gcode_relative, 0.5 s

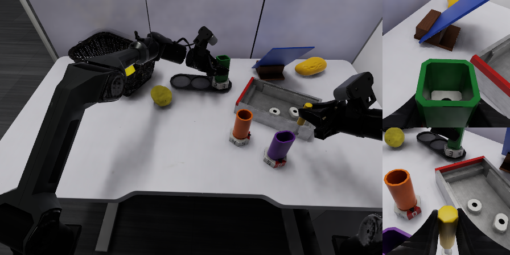R 285 -235 148, 67 58 -45, 66 -75 1, 16. L 543 -53 76, 25 -84 -49, -92 -37 16, 39. Camera -93 16 536, 63 4 -77, 5 -100 -1

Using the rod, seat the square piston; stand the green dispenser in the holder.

T1 G91 G1 X0.0 Y0.0 Z0.0 A0.0 B0.0 C0.0 S0.0
T2 G91 G1 X0.9 Y0.4 Z-3.4 A-0.2 B-4.4 C0.2 S0.0
